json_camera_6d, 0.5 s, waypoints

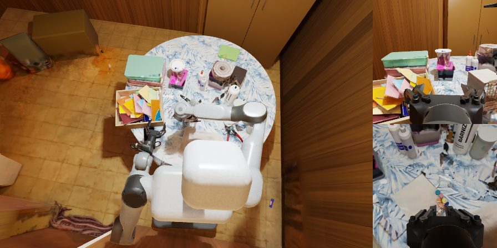R 61 -70 1284, 24 0 97, 79 58 -20, 21. L -179 -19 1213, 20 -80 57, 98 20 -5, 89. Camera 1338, 2 -34 -94
{"right": {"position": [0.061, -0.070, 1.284], "rotation": [0.559, -0.817, -0.145, 0.792, 0.577, -0.197], "gripper": 0.021}, "left": {"position": [-0.179, -0.019, 1.213], "rotation": [0.072, -0.564, -0.823, 0.978, 0.203, -0.053], "gripper": 0.089}}

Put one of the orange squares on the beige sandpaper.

{"right": {"position": [0.062, -0.071, 1.285], "rotation": [0.559, -0.817, -0.146, 0.792, 0.577, -0.197], "gripper": 0.013}, "left": {"position": [-0.179, -0.019, 1.213], "rotation": [0.072, -0.564, -0.823, 0.978, 0.203, -0.053], "gripper": 0.089}}
